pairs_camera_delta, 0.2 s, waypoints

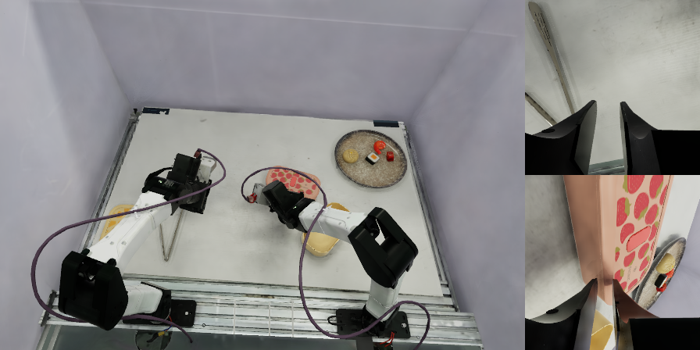R 112 73 1018, 3 -24 97, 22 -94 -24, 15. L -196 90 922, 13 7 99, 95 27 -15, 25. Camera 950, 3 -54 -84

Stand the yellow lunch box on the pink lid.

R: position x=-7 y=+0 z=-16 rotation rx=+0.2 ry=-1.4 rz=+1.5 grip=+1 | L: position x=+0 y=+0 z=+0 grip=+1
